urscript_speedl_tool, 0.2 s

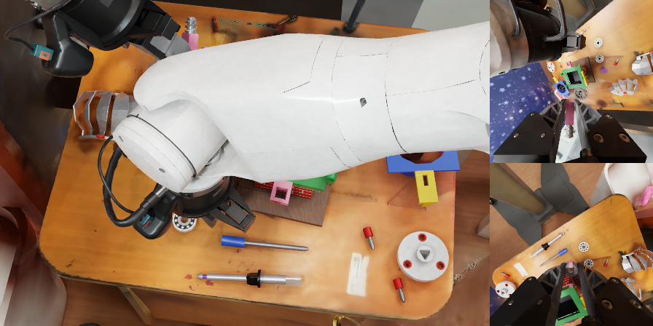R -47 769 271, 1 100 3, -78 -1 63, 20. L -65 624 386, 57 82 -4, -68 50 53, 13. Camera 924, 0 92 39, 100 0 0

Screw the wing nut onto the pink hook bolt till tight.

speedl(in_tool([-0.114, -0.071, -0.039, 0.03, 0.00, -0.22]), a=5) # right
rq_move(255) # right
speedl(in_tool([0.000, 0.000, 0.000, 0.00, 0.00, 0.00]), a=5) # left
rq_move(255) # left
